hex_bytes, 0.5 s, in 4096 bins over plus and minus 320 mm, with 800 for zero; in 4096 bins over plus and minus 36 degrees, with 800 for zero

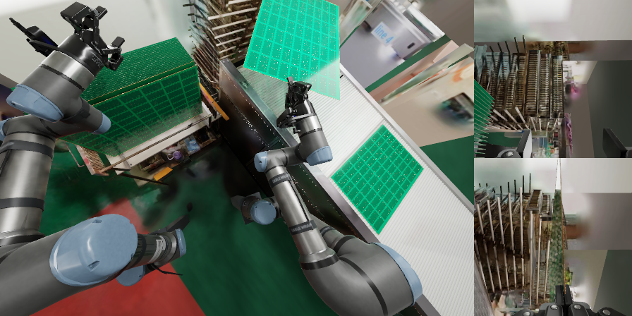R 263 374 404, -26 -2 97, 0 -100 -2, 4. L -321 344 481, 31 0 95, 0 -100 0, 70. Camera 674, 16 96 25, 99 -16 0

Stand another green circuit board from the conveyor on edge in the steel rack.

BC186985D7BFC787FFFFC800800800800800800339
